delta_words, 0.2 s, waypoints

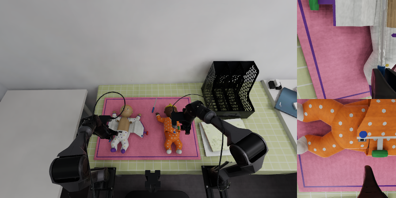R 174 825 337, -10 99 1, 1 -1 100, 37. L -240 855 283, 18 98 -2, 98 -18 -12, 8. Camera 934, -2 85 53, 100 2 0

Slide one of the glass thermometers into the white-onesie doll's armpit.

R open 1 L left 2 down 11 near 2 tipnear 2 cw 1 tipleft 1 close 2
